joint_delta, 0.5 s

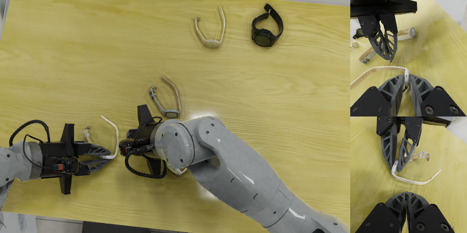R joints -77 -69 43 -114 -41 33 67, 307 85 37, 18 54 -82, 92 20 33, 0. L joints 115 -45 -90 -111 6 -16 -61, 271 145 24, 18 -77 -62, -94 6 -35, 8. Camera 89 -16 988, 28 1 -96, 2 -100 0

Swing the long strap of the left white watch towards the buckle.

R520454469533478519499500 L500500500500500500500492
